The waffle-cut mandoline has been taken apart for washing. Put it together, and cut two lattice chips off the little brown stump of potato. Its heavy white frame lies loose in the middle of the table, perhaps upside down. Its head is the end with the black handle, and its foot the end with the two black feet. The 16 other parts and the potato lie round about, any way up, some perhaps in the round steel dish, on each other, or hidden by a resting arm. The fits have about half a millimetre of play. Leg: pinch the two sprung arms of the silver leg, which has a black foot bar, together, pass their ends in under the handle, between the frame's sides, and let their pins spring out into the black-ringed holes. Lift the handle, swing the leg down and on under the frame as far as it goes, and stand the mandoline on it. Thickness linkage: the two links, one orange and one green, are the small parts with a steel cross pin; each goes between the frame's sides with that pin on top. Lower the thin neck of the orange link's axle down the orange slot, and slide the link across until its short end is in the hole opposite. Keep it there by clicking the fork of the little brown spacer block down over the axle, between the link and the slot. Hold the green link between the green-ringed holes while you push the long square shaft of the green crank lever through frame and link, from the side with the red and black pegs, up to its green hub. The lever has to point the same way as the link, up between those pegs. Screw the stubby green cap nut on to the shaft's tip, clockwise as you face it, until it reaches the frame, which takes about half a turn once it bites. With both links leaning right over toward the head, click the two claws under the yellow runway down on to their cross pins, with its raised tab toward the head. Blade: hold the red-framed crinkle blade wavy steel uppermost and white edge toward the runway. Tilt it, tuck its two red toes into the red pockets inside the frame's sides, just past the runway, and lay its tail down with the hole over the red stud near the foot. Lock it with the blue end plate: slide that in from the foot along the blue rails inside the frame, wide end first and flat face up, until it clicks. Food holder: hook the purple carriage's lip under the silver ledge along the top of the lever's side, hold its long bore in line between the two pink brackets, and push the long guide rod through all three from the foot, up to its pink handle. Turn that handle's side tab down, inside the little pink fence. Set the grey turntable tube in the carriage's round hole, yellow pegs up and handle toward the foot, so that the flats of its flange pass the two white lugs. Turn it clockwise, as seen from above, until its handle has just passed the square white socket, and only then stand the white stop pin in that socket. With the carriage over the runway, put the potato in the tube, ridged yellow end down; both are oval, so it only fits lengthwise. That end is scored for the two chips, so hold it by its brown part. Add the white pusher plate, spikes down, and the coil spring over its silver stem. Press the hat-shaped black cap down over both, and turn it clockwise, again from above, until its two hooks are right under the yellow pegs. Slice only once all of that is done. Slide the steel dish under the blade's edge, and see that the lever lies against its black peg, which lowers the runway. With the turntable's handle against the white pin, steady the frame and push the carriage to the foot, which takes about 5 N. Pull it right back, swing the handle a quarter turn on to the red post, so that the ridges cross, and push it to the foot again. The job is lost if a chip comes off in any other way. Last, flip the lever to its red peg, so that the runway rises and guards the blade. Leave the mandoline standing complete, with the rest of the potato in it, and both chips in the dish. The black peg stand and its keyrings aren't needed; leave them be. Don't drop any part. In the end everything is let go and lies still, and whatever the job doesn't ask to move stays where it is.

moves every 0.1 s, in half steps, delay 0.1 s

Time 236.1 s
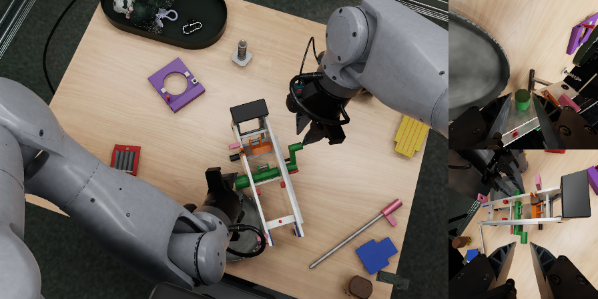C573 R536700315476592470472523593024e574600273 L509721300533572560475445580036e432631294

R503416505
R503418505
R503418505
R503418505
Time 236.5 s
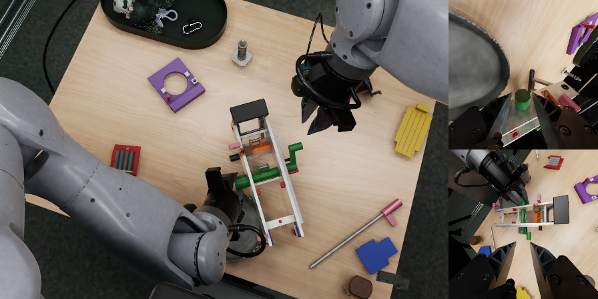C573 R536686315476592470472523593024e579591272 L509721300533572560475445580036e432631294

R503418505
R503450505
R503482505
hold
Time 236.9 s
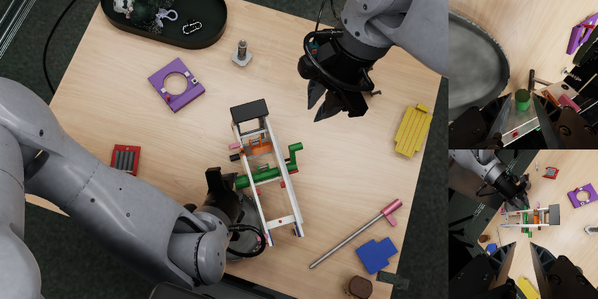C573 R536674316476593471472522594024e582583270 L509721300533572560475445580036e432631294

hold
R504500501e502500500
R509504504504496499500e505504497
R516510507508492500500e511510493
R519516510511488502500e516516490
R525522513514486499500e520522487
